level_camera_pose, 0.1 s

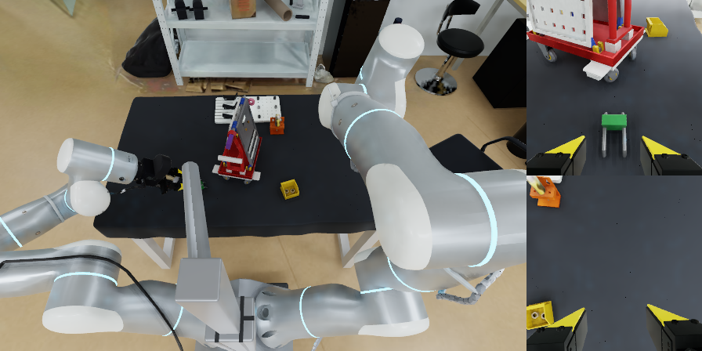R 292 715 632, -3 99 17, 98 0 18, 48. L -281 896 555, 67 71 23, 31 2 -95, 44. Camera 965, 1 84 55, 100 -2 0
R573679408497599517598500518048 L430724389567571523531502405044

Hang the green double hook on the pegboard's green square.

L432726390567571523531501405044
